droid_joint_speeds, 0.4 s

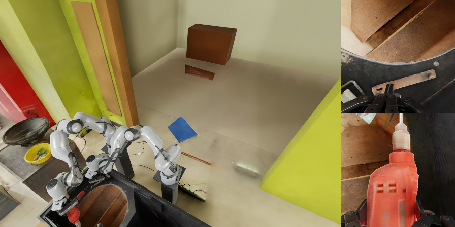R joints -22 38 30 -118 -27 157 -55, 608 -200 102, 12 15 -98, 98 -16 10, 78. L joints -100 59 40 -99 -54 141 -82, 306 -250 31, 6 -4 -100, 76 -64 7, 1. Camera 617 687 1507, -66 -36 -66, -48 88 0

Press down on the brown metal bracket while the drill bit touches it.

[0.15, -0.05, 0.01, 0.22, -0.04, -0.52, -0.02, 0.58, 0.00, 0.00, 0.00, 0.00, 0.00, 0.00, 0.00, 1.00]
